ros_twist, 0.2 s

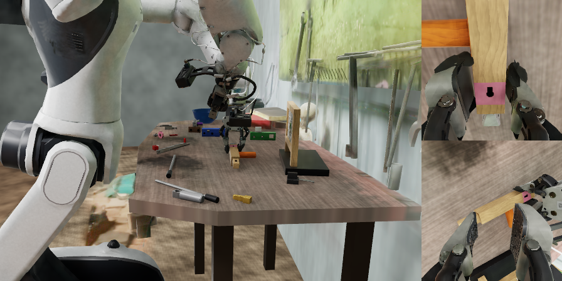R 331 -70 169, -20 56 -80, 35 80 48, 34. L 412 62 19, -4 -26 -96, -99 12 1, 28. Camera 214 -1083 336, 10 97 -24, 99 -11 0

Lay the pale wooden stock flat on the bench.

right_twist: {linear: {x: 0.000, y: 0.000, z: 0.000}, angular: {x: 0.00, y: 0.00, z: 0.00}}
right_gripper: {position: 0.034}
left_twist: {linear: {x: 0.000, y: -0.003, z: -0.007}, angular: {x: 0.00, y: 0.00, z: 0.00}}
left_gripper: {position: 0.000}
